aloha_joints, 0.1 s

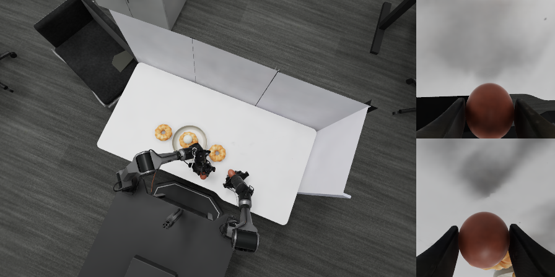R joints 14 83 -30 35 22 111, 248 -201 69, 29 30 -91, -77 64 -4, 41. L joints -50 119 -83 -28 62 -44, 193 -51 72, -36 -28 -89, 22 -95 21, 41. Camera 143 -98 1387, 18 8 -98, 40 -92 0
[-0.878, 2.085, -1.450, -0.495, 1.087, -0.760, 0.41, 0.248, 1.451, -0.518, 0.612, 0.381, 1.946, 0.41]

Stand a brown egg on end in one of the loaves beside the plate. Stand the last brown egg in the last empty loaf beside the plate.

[-0.840, 1.930, -1.346, -0.441, 0.987, -0.743, 0.37, 0.282, 1.439, -0.505, 0.395, 0.276, 1.958, 0.37]
